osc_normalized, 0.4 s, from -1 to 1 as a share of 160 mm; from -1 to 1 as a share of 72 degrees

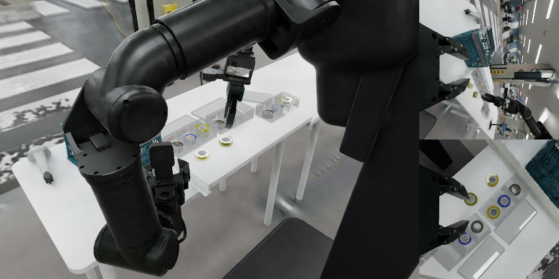R 397 -86 70, 14 11 -98, 71 -71 3, 68. L 253 311 174, 79 -55 -26, -57 -82 1, 61. Camera -291 667 709, 59 -56 -58, -69 -72 0

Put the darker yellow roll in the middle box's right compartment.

[-0.103, 0.115, -0.043, 0.005, 0.009, -0.081, -0.47, 0.000, 0.000, 0.000, 0.000, 0.000, 0.000, -0.23]
